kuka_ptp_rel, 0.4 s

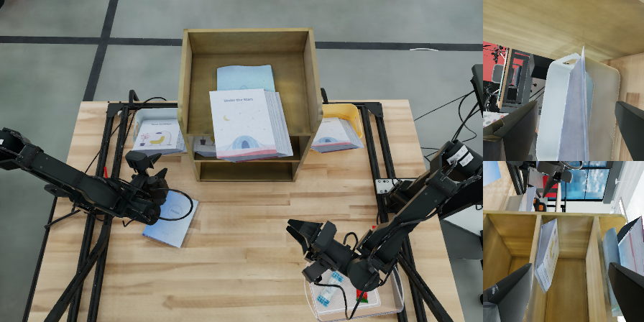R joints 45 91 50 23 80 -72, -123 -106 249, 57 82 -6, 3 5 100, 55. L joints -20 64 23 -33 -69 -1, 95 257 136, 84 -42 -34, -43 -14 -89, 55. Camera -304 10 1029, 41 1 -91, 0 -100 -1

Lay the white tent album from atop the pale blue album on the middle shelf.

R: GRIP(55.0)
L: PTP_REL {A1 0.43, A2 -1.14, A3 -0.38, A4 -2.00, A5 0.95, A6 -1.65}
L: GRIP(54.7)
